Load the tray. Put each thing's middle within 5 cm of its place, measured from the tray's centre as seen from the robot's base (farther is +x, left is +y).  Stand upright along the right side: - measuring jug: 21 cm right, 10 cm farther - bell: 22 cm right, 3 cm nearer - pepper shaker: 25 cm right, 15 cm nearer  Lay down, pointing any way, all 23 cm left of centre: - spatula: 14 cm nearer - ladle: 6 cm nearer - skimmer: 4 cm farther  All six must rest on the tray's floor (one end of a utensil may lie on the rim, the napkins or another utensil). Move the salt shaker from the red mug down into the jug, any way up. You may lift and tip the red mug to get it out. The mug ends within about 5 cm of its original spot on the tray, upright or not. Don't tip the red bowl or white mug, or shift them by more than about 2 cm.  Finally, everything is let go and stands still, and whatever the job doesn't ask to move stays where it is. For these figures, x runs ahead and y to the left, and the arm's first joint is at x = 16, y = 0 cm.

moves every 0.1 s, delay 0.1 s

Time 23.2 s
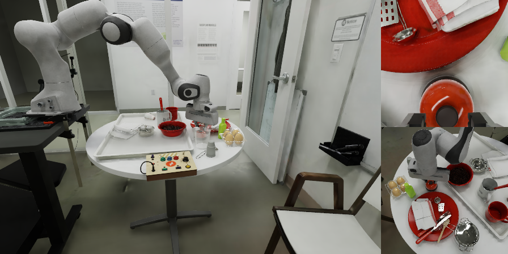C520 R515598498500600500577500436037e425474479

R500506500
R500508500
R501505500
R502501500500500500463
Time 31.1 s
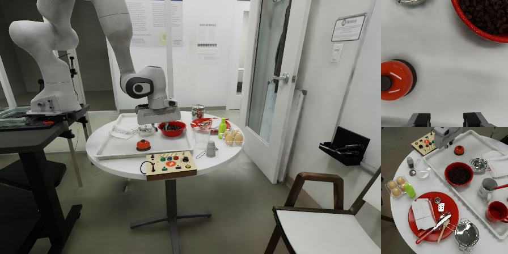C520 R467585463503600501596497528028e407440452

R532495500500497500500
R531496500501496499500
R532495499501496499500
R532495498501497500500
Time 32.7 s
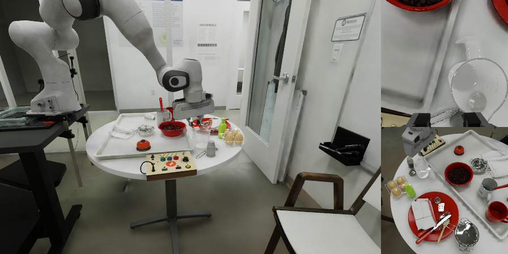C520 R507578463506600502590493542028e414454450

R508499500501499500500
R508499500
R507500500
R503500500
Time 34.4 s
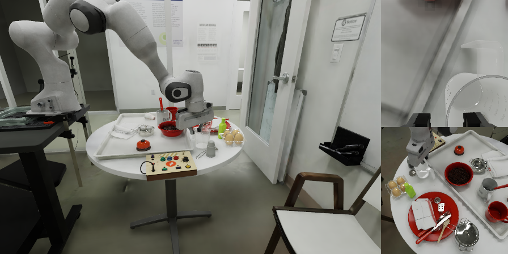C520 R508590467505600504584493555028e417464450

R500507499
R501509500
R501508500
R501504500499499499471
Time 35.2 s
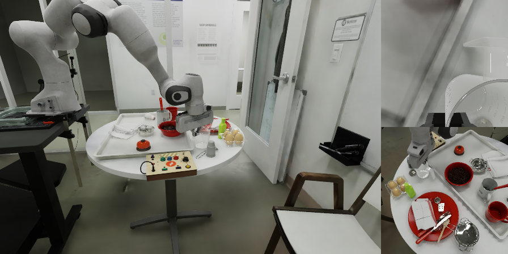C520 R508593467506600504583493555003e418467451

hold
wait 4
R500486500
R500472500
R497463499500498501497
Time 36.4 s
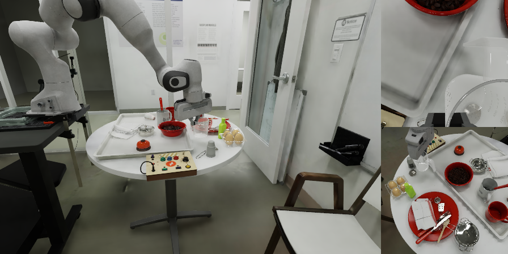C520 R504578465505600503580494560003e413453449

R470491489501494499497
R468497491500493500497
R469499493500493500497
R469502496500494500497
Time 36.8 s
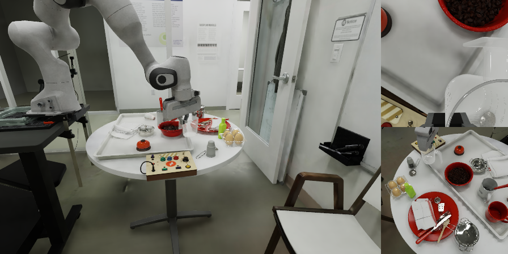C520 R491575460505600504574493567003e406445444

R468504497500493500497
R469508501500493500497
R470509504500493499497
R474513506500494499497
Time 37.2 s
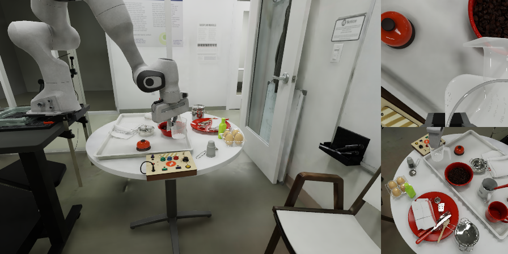C520 R478578460504600505567493574003e403442443

R480514507500495500497
R488512505499496500497
R495512503
R497512501500498500497
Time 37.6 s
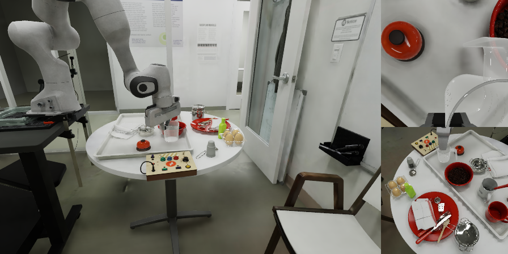C520 R470583462504600505561493579003e404443443

R499512501
R500510500
R500508500499499499497
R500505501
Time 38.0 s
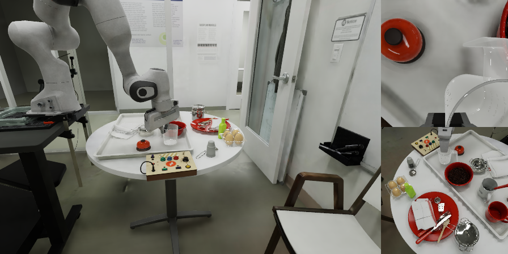C520 R469588463504600506560493580003e406445443

R501505501
R502506500
R501508500
R501506500
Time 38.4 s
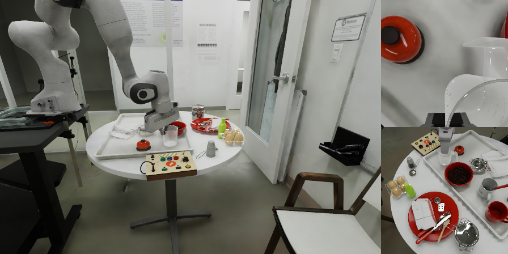C520 R469590463504600505560493580003e407447444

R501502500500499500521
R502500499500499500521
R501501500500500500517
hold
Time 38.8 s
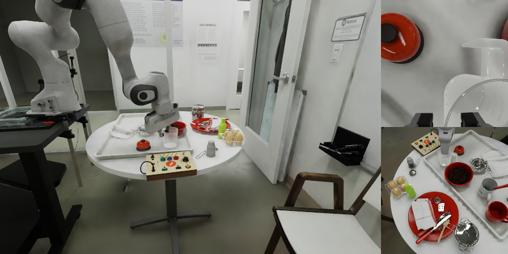C520 R469591463504600505559493580024e408448444

hold
hold
hold
hold
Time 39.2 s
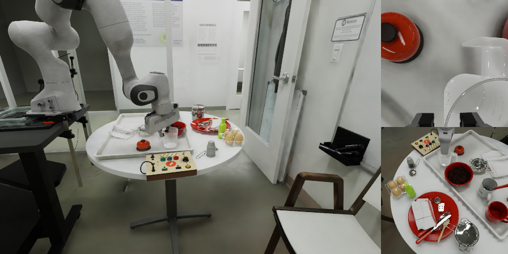C520 R469591463504600505559493580022e407447444

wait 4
R501485499
R501471499
R509467496500499501534
R517475494500499501534
R527489493500500501520
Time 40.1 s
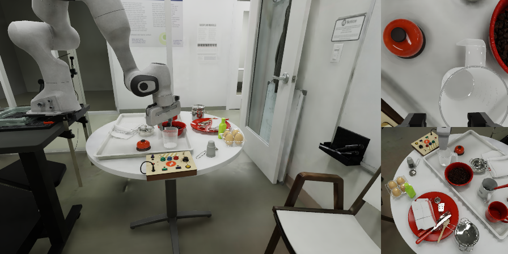C520 R473581462504600505559494580046e404442443

R530494492499499501500
R532498492
R533499490
R532501490500500501500
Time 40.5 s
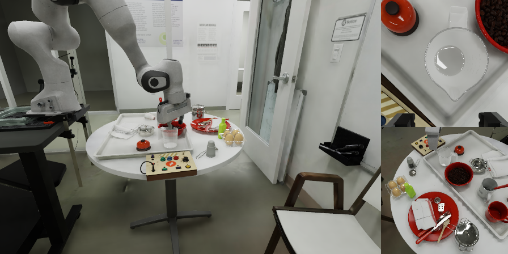C520 R486578458504600504559495581056e405445442

R532503491499499502500
R532504493
R533504492
R532505490
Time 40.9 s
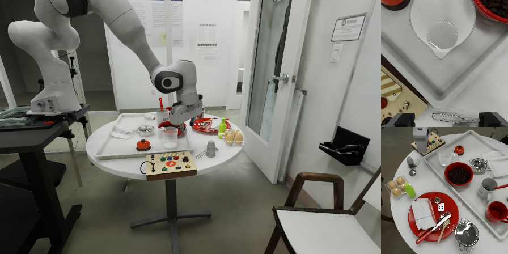C520 R499579454502600502558497581056e409453443

R532506490499499501500
R533506492
R534505493
R531504491500499501500
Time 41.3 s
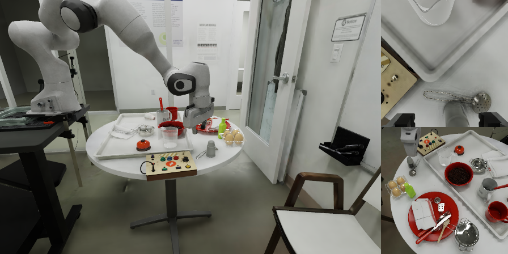C520 R512581451501600501558498582056e414464445

R525504491
R520503495
R511501498
R509500498500500501500
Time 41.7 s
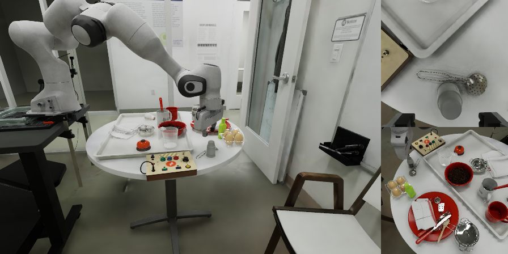C520 R522583447501600501557499582056e418474449

R510500498
R512501498
R509501499
R507500498
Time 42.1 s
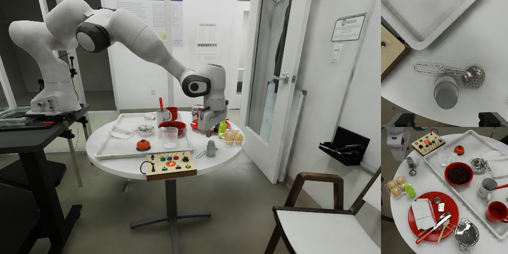C520 R526583446500600500557500582056e419479451

R508499498
R508501499500499500500
R507501499
R504500500
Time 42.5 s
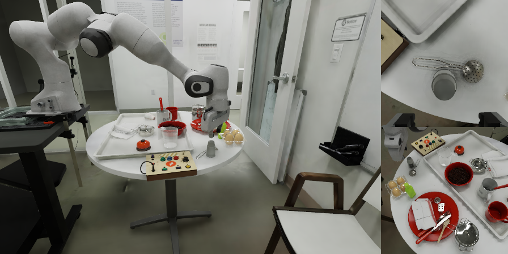C520 R528584445500600500557500582056e420482453

R502499500
hold
hold
hold
R495510503
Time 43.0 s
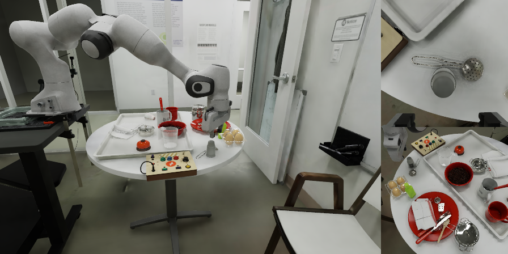C520 R529583445500600500557500582056e420484454

R489519506
R488525506
R492521503
R496513501
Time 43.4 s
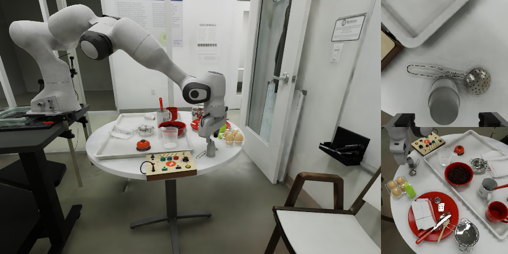C520 R525591447499600500557500582056e420485453

R499511501
R500510500
R500510500
R500508500
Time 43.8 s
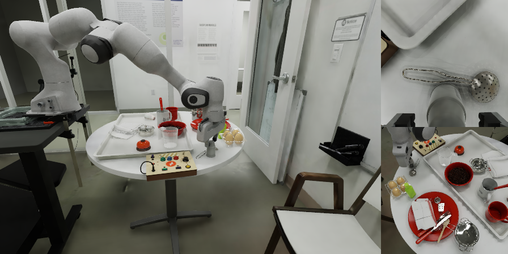C520 R524596448499600500557500582056e420488454

R501506500
R501505500
R501506500
R501506500
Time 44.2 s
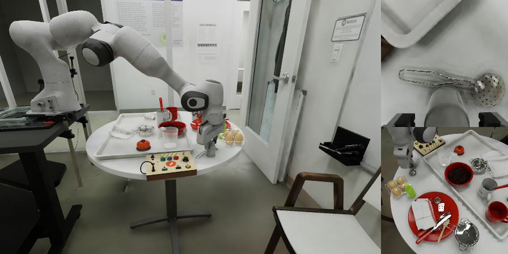C520 R524599448500600500557500582056e420491454

R501505500
R500502500500500500460
R501499500500500500460
R500499500500500500460
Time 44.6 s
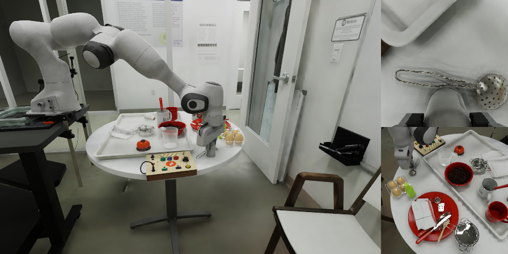C520 R524601448500600500557500582039e420493455

R500500500500500500462
R500500500500500500462
R500499500500500500462
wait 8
R502499498
R504498497
R504498497
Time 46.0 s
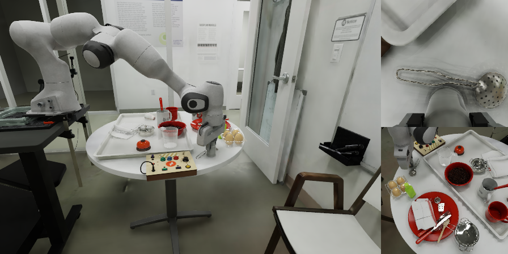C520 R525600447500600500557500582039e420493455

R503499498
R502497499
R502495498
R502488499
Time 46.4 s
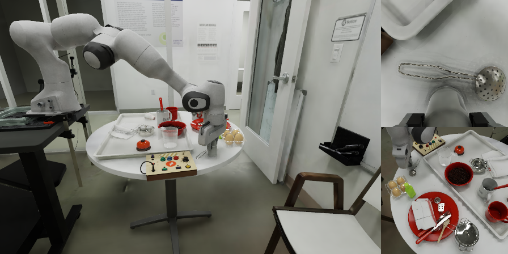C520 R526599446500600500557500582039e420493455

R501482500
R500475500
R499474500
R488477499500498500490
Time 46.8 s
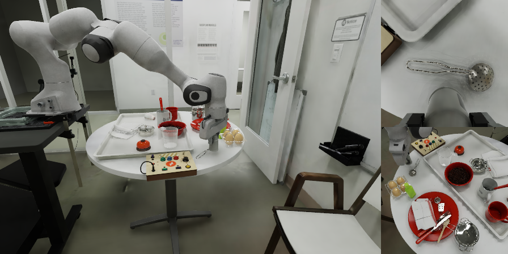C520 R527591446500600500557500582039e420485453

R477481500500496500490
R467488499500495500490
R465492500500494500490
R466495503500494499490e489465491
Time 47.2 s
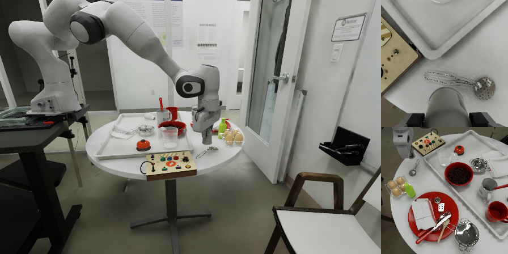C520 R517583445499600500552501586039e417470447

R466495503500494499490e488467493
R466495503500495500490
R466495503501495500490
R466495503500494499490
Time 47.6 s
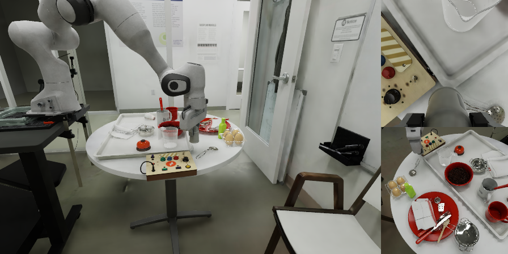C520 R503582446499600500545501590039e412457444

R466495504500494499490
R466496505500494500490
R467497505500494500490
R467497504500494499490
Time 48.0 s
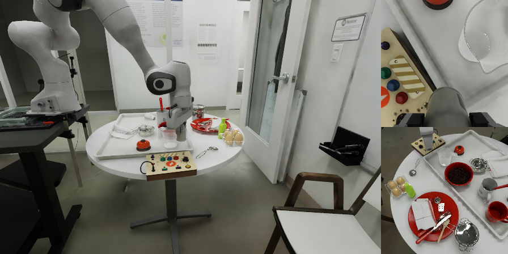C520 R488580448499600500537500593039e406448442

R467497504500494499490
R467497504500494500490
R467497504500494500490
R467498504500494499490
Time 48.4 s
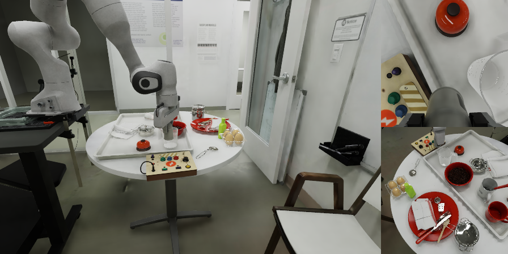C520 R474579449499600500529500596039e401441441

R467499504500494499490
R467499504500495499490
R468499504500495500490
R467499504500494500490
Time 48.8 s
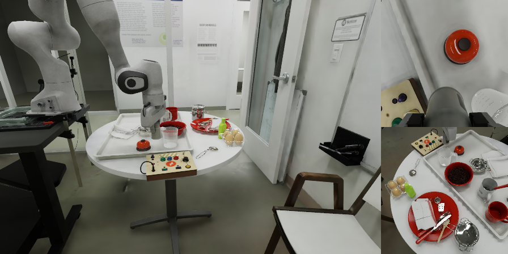C520 R459579451500600500521500598039e397435441

R468500503500494499490
R468501503500494499490
R467502503500494499490
R468503503499494500490
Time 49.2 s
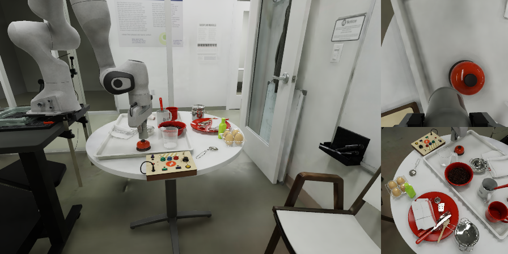C520 R445580452500600500512500599039e395431443

R468503501499494500490
R469505501500494500490
R469507501500494499490
R473509500500495499490e520510517
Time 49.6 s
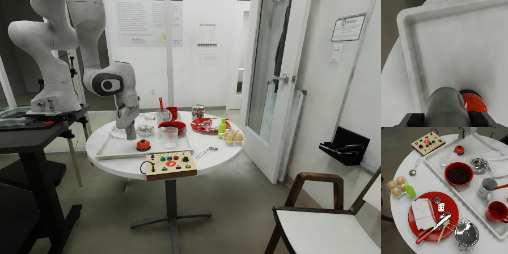C520 R430581452499600500504500600039e396430446

R484508500500497499490e514510508
R484510499499496500490
R478515496499494500490
R476519495500495499490
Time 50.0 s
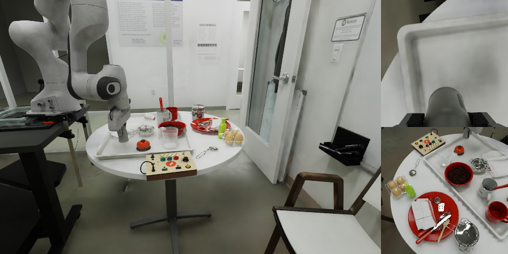C520 R421585452499600499497501600039e399434446

R488516497501497499490
R497515500500497499490
R502514502499497499490
R501515501
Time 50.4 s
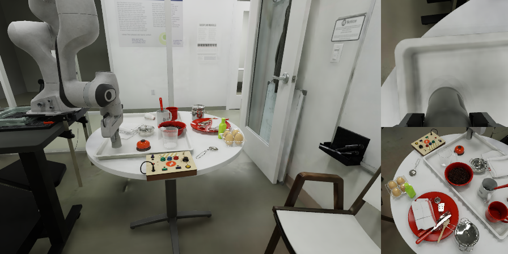C520 R414591451500600500493500600039e395439435

R498512498500498500490
R500509498
R503506500
R503507501
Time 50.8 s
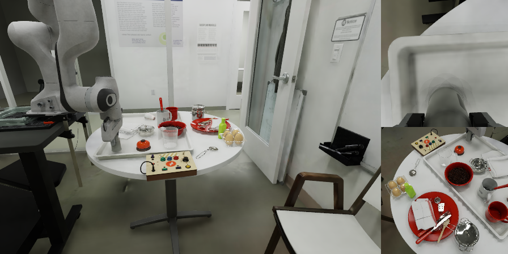C520 R413595451499600500491500600039e396443432

R502508500
R502509500
R502508500
R503505500500499499518
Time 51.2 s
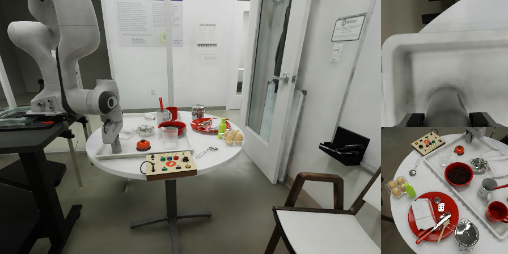C520 R413598451499600500491500600039e396445431

R503502500500499499518
R503501500500500499518
R502501500
R502501500
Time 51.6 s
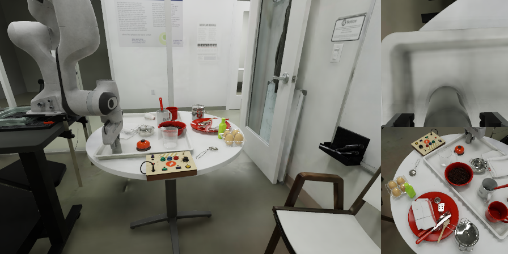C520 R413598451500600500491500600057e396446431

R502502500
R502502500
hold
hold
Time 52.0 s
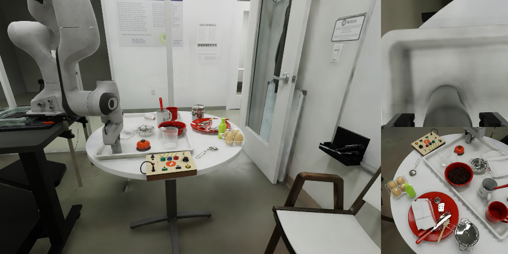C520 R414598451500600500491500600057e396446430

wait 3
R500485501
R500471501500501499500
R500461506499502497500
R499465511499503496500
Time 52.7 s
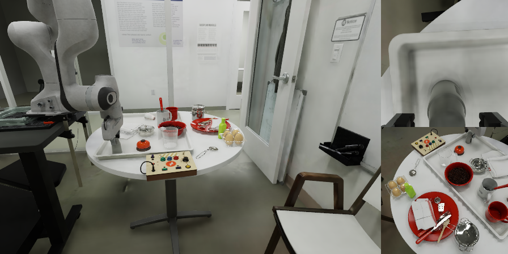C520 R415591451502600500492500600057e394440433

R498474520499504496506
R499478524499504496506
R500483530499503496505
R500487532499503496500
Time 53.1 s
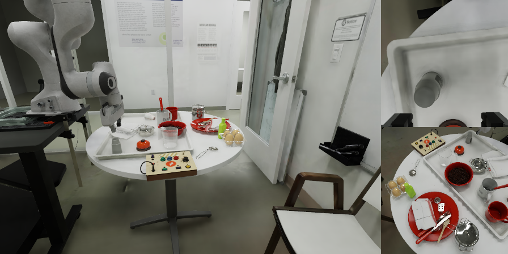C520 R415580460508600499497502600060e388430437

R500492532499504496500
R500494533499504496500
R500497533499503496500
R500499534499503495500
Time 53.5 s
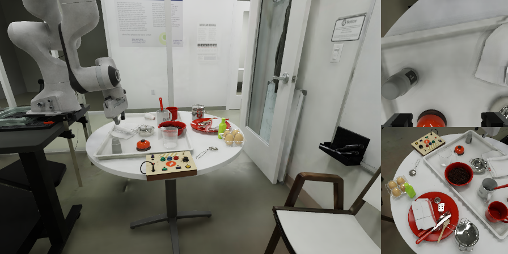C520 R415577474514599497503503600060e388428439

R500501534499504495500
R500502534499504496500e514505510
R500502534499503496500e517505513
R501503535499503496500
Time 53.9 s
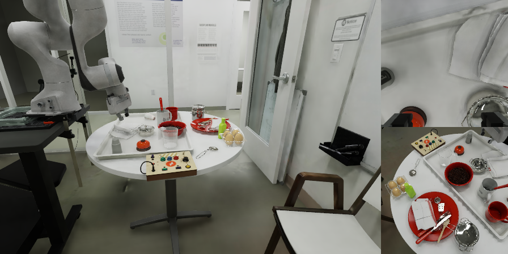C520 R416577488520598495508503600060e392429441

R500504535499504496500
R499505532499504497500
R500505533499504497500
R500505534499504496500
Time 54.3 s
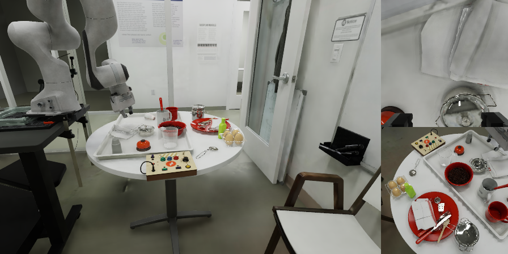C520 R416578503526596493514503599060e399433446

R500505534498503496500e521511523
R500505533498503496500e521511525
R501505534499503496500
R500506534499504497500
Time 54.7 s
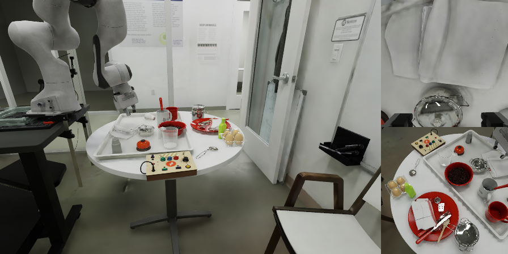C520 R417580517532594490519504598060e407439454

R499507532499504497500
R500506533498503496500
R499506534498503496500e515512533
R499506533499504497500e514512535
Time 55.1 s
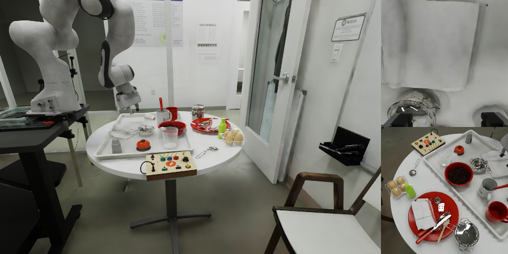C520 R418582532537592487525503597060e415446463

R501506533499504497500
R500506532498504497500
R499507532498503496500
R499506533499503496500
